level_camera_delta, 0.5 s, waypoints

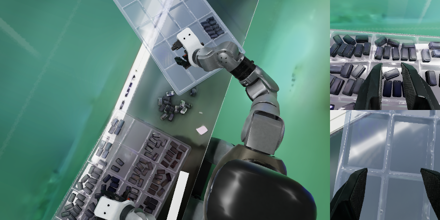R 63 811 374, -38 80 46, 78 0 63, 60. L -187 786 -82, -76 54 35, 41 -1 91, 20. Camera 881, 0 98 22, 100 0 0

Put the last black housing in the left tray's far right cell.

R668513538497530499499 L500500500500500500499
